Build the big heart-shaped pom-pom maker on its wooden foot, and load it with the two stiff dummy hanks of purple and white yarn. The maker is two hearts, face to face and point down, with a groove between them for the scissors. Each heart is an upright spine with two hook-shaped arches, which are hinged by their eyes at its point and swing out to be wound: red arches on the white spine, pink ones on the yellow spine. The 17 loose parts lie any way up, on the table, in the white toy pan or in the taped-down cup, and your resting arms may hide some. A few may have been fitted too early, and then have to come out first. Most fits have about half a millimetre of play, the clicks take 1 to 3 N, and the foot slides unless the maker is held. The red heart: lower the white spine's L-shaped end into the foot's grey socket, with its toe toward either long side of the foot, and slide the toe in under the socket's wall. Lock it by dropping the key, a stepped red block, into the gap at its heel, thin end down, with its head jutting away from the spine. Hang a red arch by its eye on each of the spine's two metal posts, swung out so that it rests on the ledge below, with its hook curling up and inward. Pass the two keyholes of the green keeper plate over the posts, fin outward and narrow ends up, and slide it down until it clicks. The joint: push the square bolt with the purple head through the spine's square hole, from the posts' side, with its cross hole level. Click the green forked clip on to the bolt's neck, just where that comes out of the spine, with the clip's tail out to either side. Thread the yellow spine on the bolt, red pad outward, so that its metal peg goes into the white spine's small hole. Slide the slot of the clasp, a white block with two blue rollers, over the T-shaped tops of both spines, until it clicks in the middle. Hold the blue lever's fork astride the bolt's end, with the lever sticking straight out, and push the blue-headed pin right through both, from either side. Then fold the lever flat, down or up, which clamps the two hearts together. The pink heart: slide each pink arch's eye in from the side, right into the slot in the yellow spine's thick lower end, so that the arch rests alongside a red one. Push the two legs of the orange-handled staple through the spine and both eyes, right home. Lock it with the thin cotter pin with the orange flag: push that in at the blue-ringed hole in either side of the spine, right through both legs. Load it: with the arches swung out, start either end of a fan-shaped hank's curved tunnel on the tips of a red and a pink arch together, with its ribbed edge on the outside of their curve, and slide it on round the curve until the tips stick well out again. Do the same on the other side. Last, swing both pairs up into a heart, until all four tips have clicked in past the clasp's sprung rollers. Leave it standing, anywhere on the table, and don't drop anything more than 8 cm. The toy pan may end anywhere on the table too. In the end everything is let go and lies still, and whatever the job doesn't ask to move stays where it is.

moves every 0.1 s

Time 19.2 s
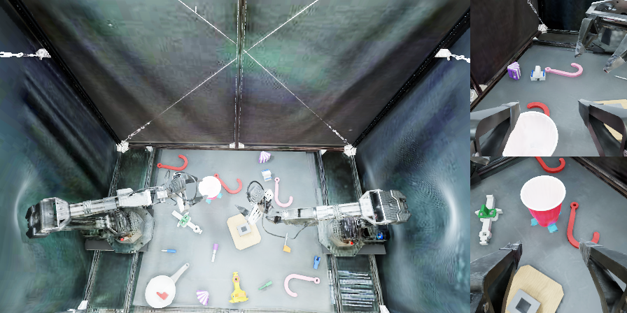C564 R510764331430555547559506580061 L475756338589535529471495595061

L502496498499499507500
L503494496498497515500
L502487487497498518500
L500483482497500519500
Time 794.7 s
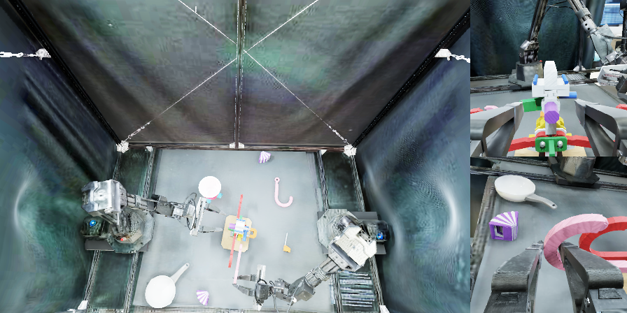C564 R502784255405525519515483597014 L495767306598499479521498598054

R497502508 L498516500500497503500
R497501507 L498515500499497503500
R497501508 L498515499499498503500
R498501508 L498514499500498503500
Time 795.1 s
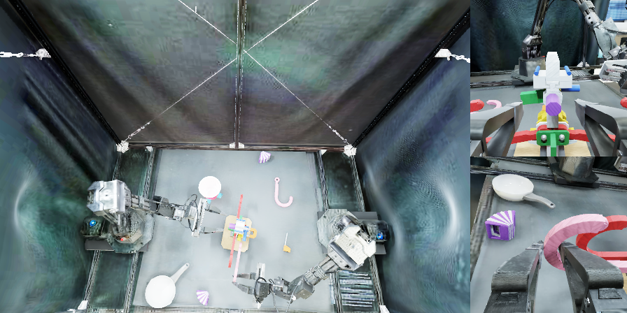C564 R502785256405525518515483597014 L496770307598501481519499598054

R498501506 L497511500500498503500
R498501504 L496508499
R498499503 L496508499
R498499503 L496507499
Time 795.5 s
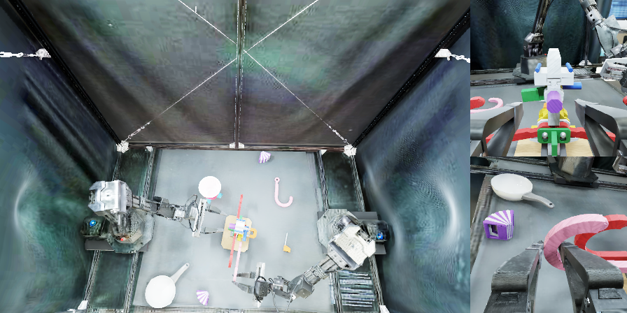C564 R502785257405525518515483597014 L496771307598502482518498598054

R498500503 L496507499
R498499503 L496507499
R498499503 L495507499
R499500503 L495506499
R499499502 L495506499
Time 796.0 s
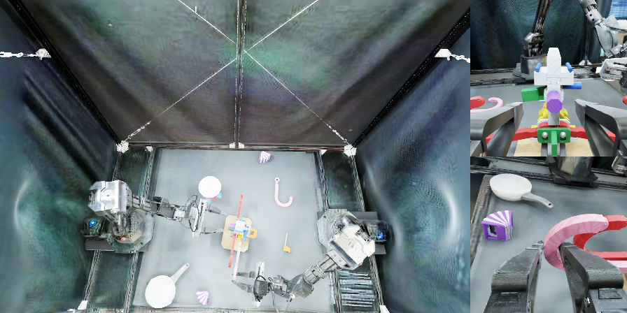C564 R501785258405525519515483597014 L496771307598502482518498598054

L495507499
L496506499
L495507499
L495506499
L495506499
L499513497
L502519495
L503520494
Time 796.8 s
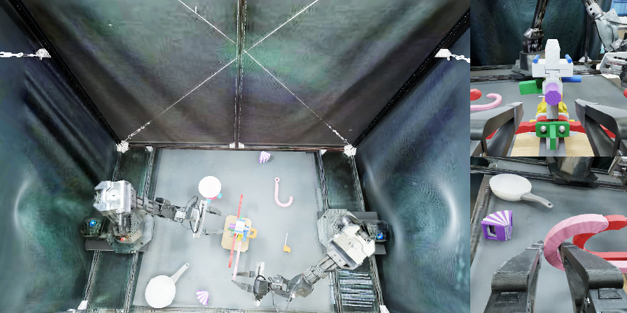C564 R501785258405525519515483597014 L497775306598503482518499598054

L502512496
L504507497
L506504498
L507503497
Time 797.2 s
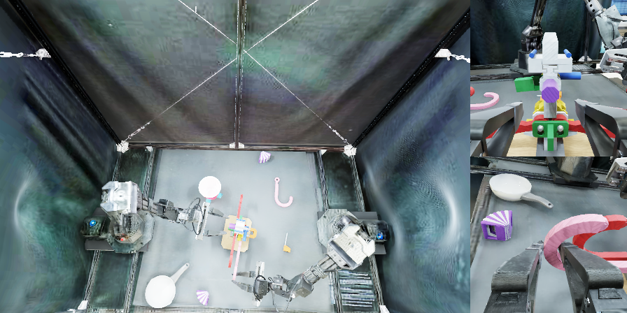C564 R501785258405525519515483597014 L499776305598503482518499598054

L506503498
L506503498
L506503498
L504504498
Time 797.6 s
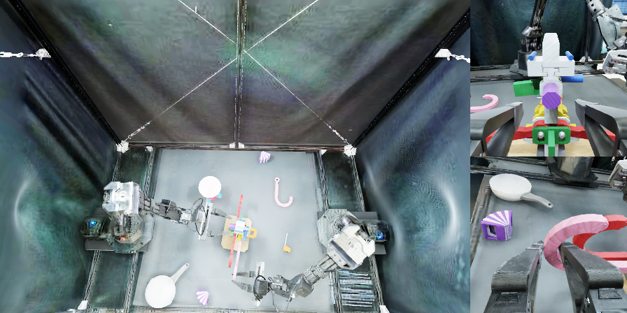C564 R501785258405525519515483597014 L502776305598503482518498598054

L501504498
L499504499
L498503499
L498503498
L498503499
L498503499
L498503499
L498503499
L498503500
L498503499
L498503499
L497503499
L498503499
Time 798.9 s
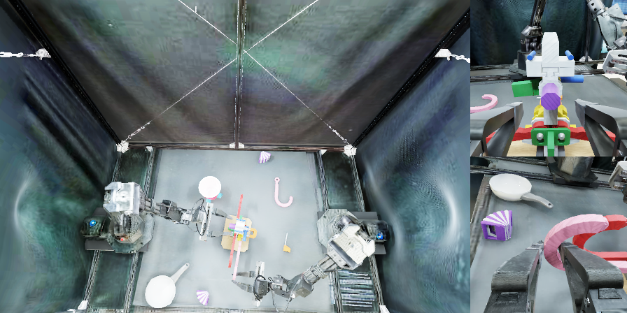C564 R501785258405525519515483597014 L502777305598503482518499598054

L498503499499500501460
L498502499499500501460
L498503500500500500469
L498502500500500500489
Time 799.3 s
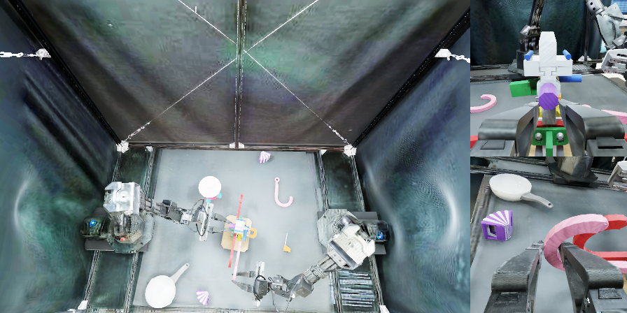C564 R501785258405525519515483597014 L502777304598503482519498598019

L498502501499499500491
L498503501499499501491
L498502500499499501491
L498502501
L498502501
L498502501
L498502501
L498502501
L498502502
L497503501
L498502501
L498502501
L498502501
L498502502
L498502502
L498502501
L498502501
L498503501
L498504501
L498504501
L498504501
L497505501
L498503501
L498504501
L498504501
L498504501
L498504501
L498504501
L498504501
L498503501
L498504501
L498504501
L498504501
L498504502
L498504501
L498504501
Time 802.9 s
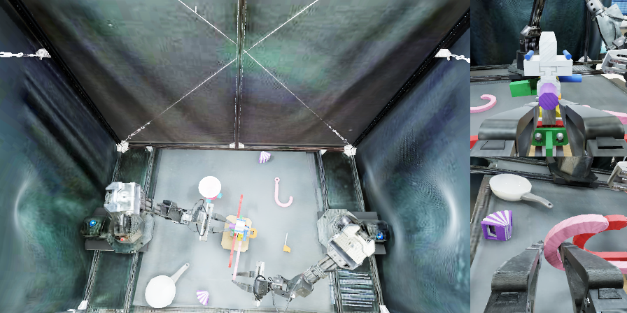C564 R501785258405525519515483597014 L502777304598503482518499598019

R500500502 L498503501
R499500506500500502490 L497504501
R499501506 L497504501
R499501508500499502490 L497504501
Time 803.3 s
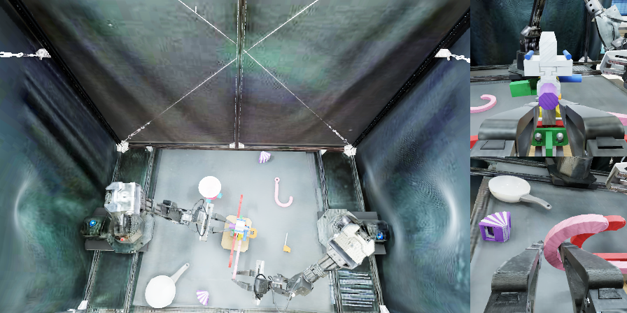C564 R501785259404523518514484598014 L502777304598502482518499598019

R500502508500498502490 L498503500
R500502507 L498503500
R500501504 L498503501
L497504501
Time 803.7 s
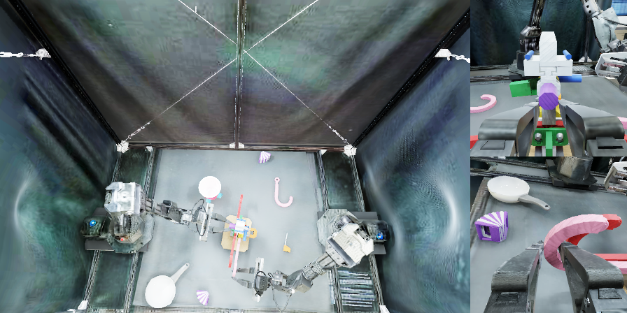C564 R501786261404522516513484598014 L502777304598502482518499598019

L498503500
L498503500
L497504501
L498503501
L497504501
L498503500
L498504500
L497503500
L497504501
L497504501
L498503500
L498503501
L497504500
L497504500
R501501500 L497504500
R502503500501499501490 L497504501
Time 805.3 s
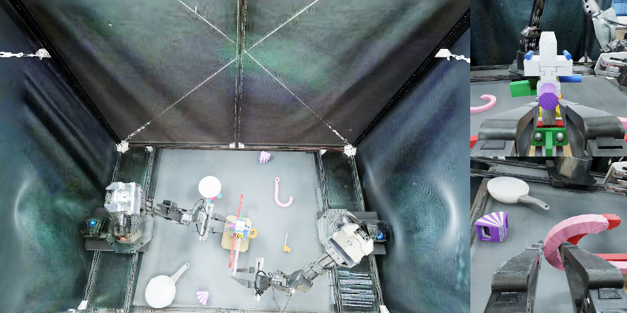C564 R501785261404521516513484598014 L502777304598502482518499598019

R501502499 L498503501
R501503499 L498504500
R501504499 L498503500
R501504499 L498503500
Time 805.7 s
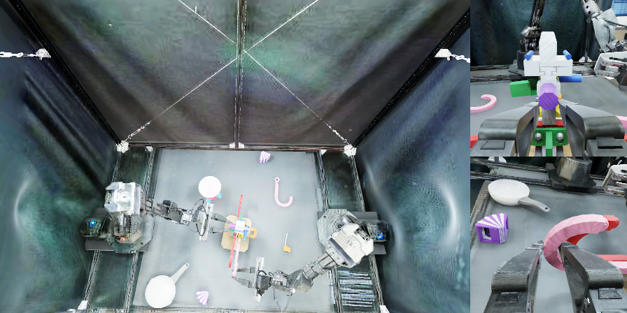C564 R502785261403520516513484598014 L502777304598502482518499598019

R501504499 L498503500
R501504500 L498503500
R500504500 L498504501
R500504499 L498503501
R500504499 L498503500
R500504499 L498504500
R500503499 L498504500
R500503500 L498504500
R500502499 L498503500
L498503500
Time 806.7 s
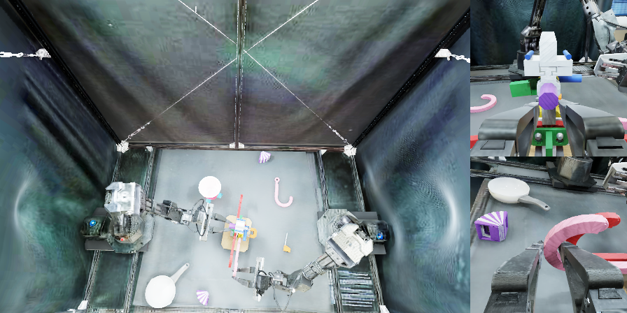C564 R502786261403520516512483598014 L502777304598502482518499598019

L498503500
L498504500
L498504500
R501501500 L498504500
L498503500
L498504500
L498503500
L498504500
L498503500
L498503500
L498503500
L498503500
L498503500
L498503500
L498503500
L498503500
L499503500
L499502500
L499502500
hold
R500500501 L499502500
R500500502 L499502500
R500500503
R500500505
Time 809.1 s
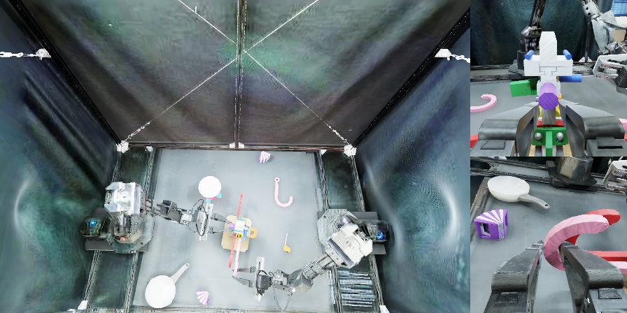C564 R502787262403521516512483598014 L502777304598502482518499598019

R500499506
R500499507 L499502500
R500497504
R499497504
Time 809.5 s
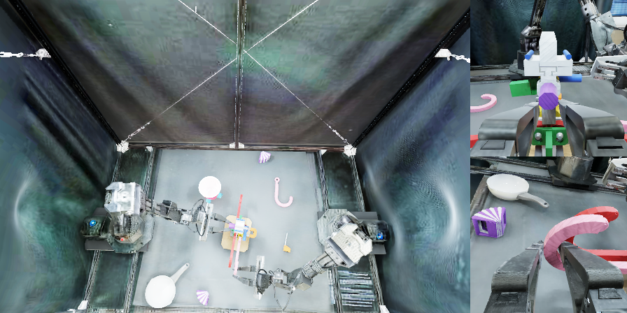C564 R502787262403521515511482598014 L502777304598502482518499598019

R499496504
R499497504
R499497504
R499497504
R499497504
R499497505
R499497504
R499497505
R499496504
R499497504
R499496503
R499496503
R497496504499502500490
R496495506498503499490
R495495506498504498490
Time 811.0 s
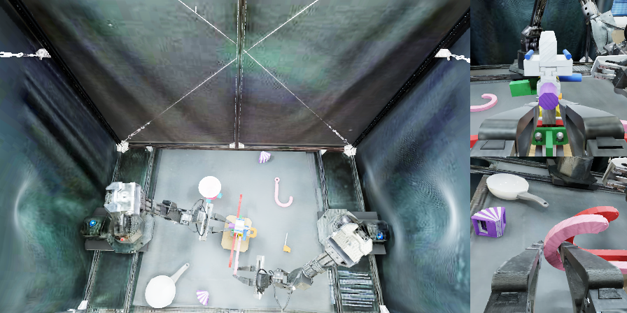C564 R502787262404522515512483598014 L502777304598502483517499598019

R495495507498504497490
R495495506498504498490
R496496506499503499490
R497496506
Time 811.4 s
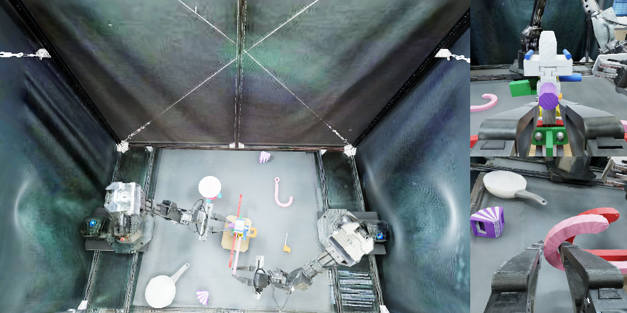C564 R502787263405525517513483598014 L502777304598502483517499598019

R497495505
R497495505
R497495505
R497495505
R497496505
R497497505
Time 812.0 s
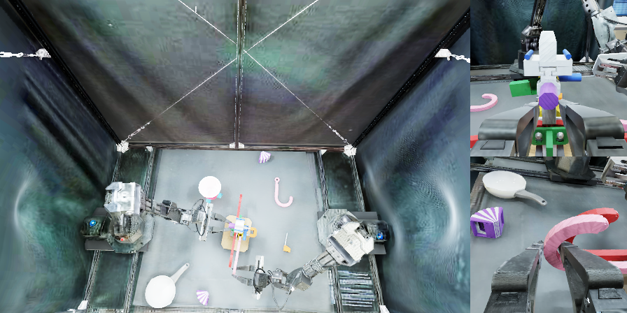C564 R502787263405525517513484598014 L502777305598502483517499598019

R497496505
R498498504
R499497499
R500497495
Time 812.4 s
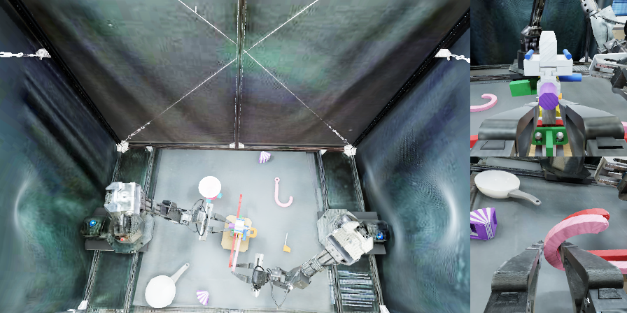C564 R501787266405525520516484597014 L502777304598502482518499598019

R500497495
R500497495
R500497495
R499496495
R500497495
R500497495
R500496494
R502498496501497503490
R506500498502495505490
R505500497502495504490
R504503499502497501490
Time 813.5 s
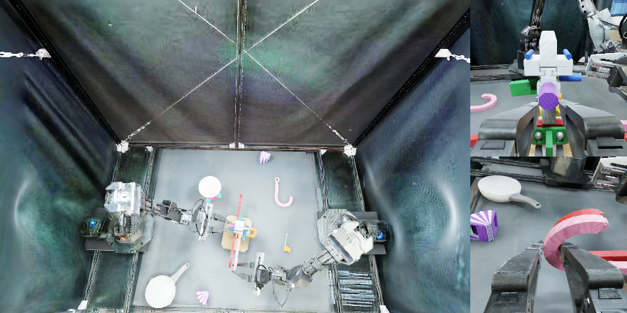C564 R502786266404521517514484598014 L502777304598503482518499598019

R502502502
R502502504
R502502506
R502501505
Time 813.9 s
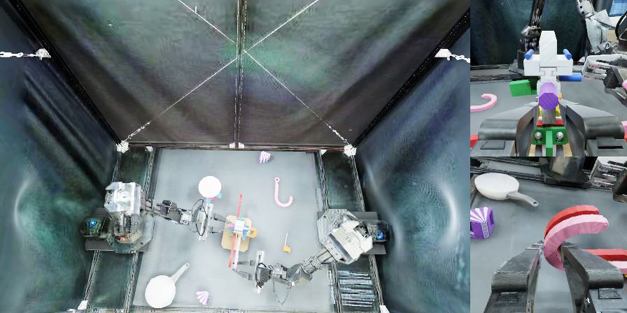C564 R502787268404522517514483598014 L502777304598503482518499598019

R502500504
hold
hold
R501500502
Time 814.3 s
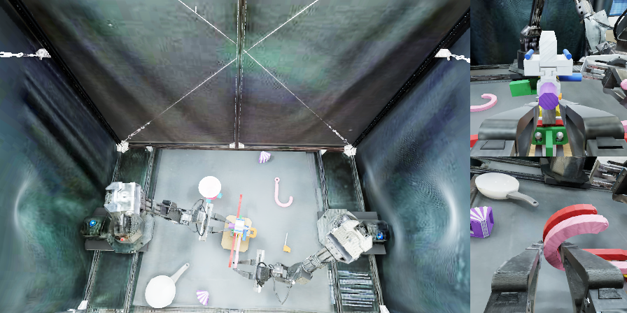C564 R503787268404521517513483598014 L502777304598503482518499598019

R500500502
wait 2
R500499500
R499499500
R499499500501500500520
R499499499501500500520
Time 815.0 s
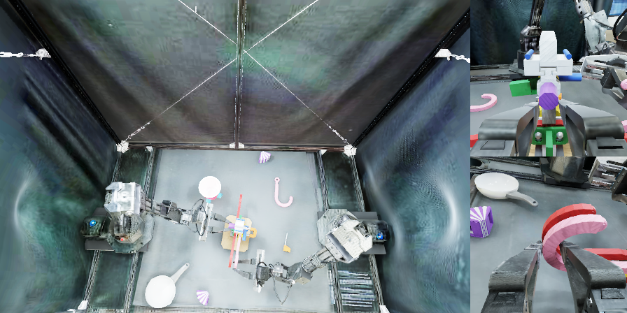C564 R503787269404521517513483598017 L502777304598503482518499598019

R499498499500500500516
R500498494
R500499493
R500499492
R500499492
R501500493
R501499492
R500499493
R500500493
R500499493
R500499493
R500499492
R501499493
R500498494
R500500494
R500499494
R500499494
R500499494
R500499494
R500499494
R500499494
R500499494
R500499494
R500499494
R500499494
R508497493
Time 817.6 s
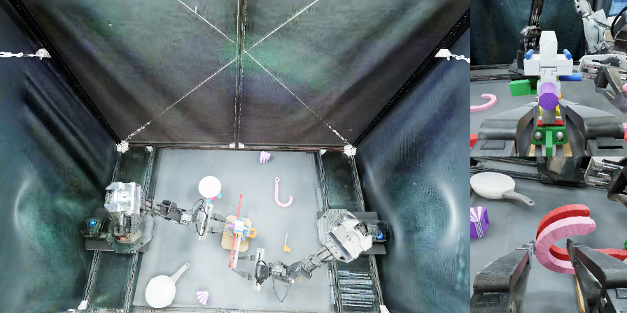C564 R502787270404522518515483597033 L502777304598503482518499598019

R514495492
R518496492
R513497492
R511499492
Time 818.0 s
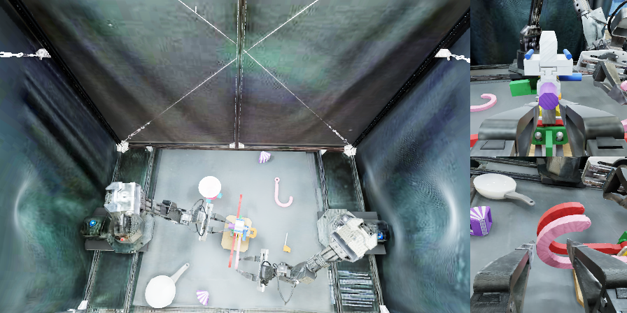C564 R506785269404521518515484598033 L502777304598503482518499598019

R511500493
R511499493
R511499493
R511499492
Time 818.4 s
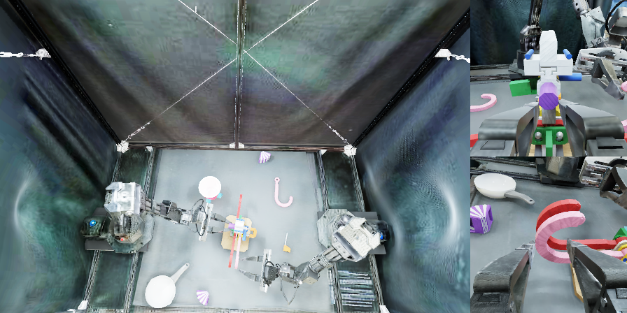C564 R509785269404521519515484597033 L502777304598503482518499598019

R511500492
R509500492
R507501493
R504500494
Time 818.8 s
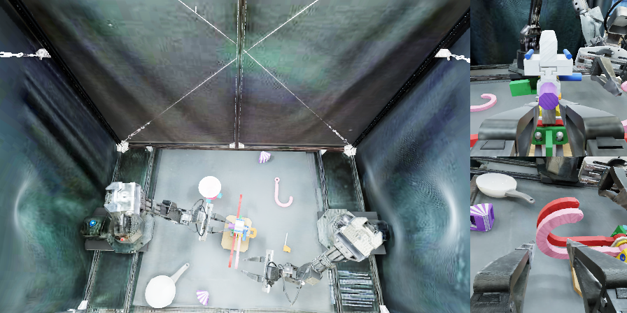C564 R511784269404521518515484597033 L502777304598503482518499598019

R503502494
R503502494
R503501494
R503502494
R503502494
R503502494
R503502494
R503502494
R503501495
R502502497
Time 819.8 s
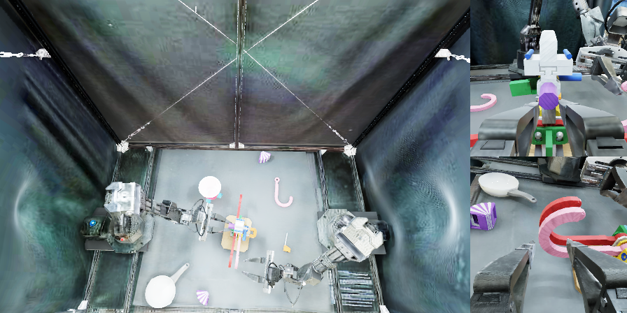C564 R512784268404521518514483598033 L502777304598503482518499598019

R501501498
R501501498
R501501498
R501500498
R501501498
R501501498
hold
R501501498
R501501498
hold
R505478499504498499505
R509455498508496499505
R507450500511492497500
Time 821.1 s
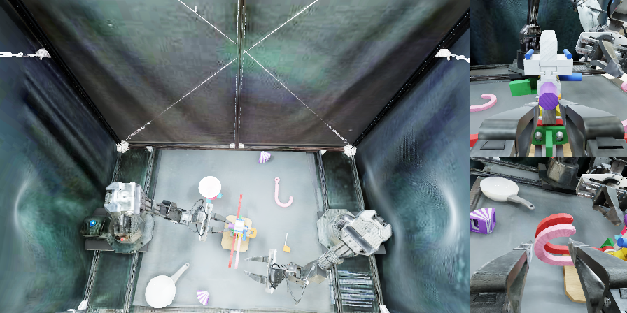C564 R513775268404521516510475596037 L502777304598503482518499598019

R503460504514489494500
R499471509515488493500
R496478513515488494500
R496483513516488495500
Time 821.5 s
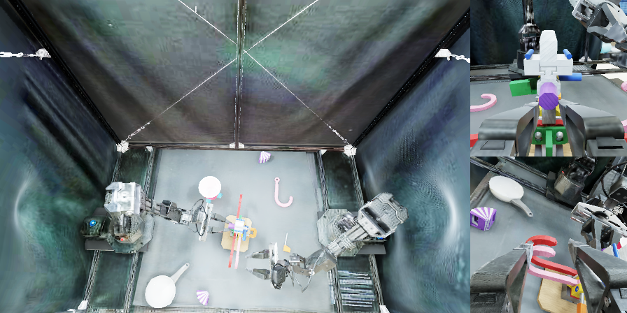C564 R514763270404526506493456590037 L502777304598503482518499598019

R496487511517487495500
R497489512517487496500
R497490512518487496500
R499495514518488496500
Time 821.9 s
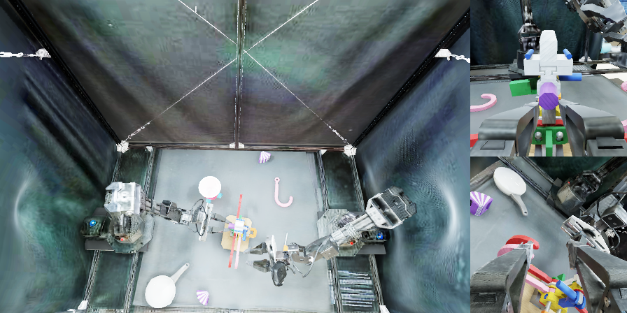C564 R513759273404529497479440577037 L502777304598503482518499598019

R499496514518489496500
R501498515518489496500
R502499515518489496500
R503501517518489495500
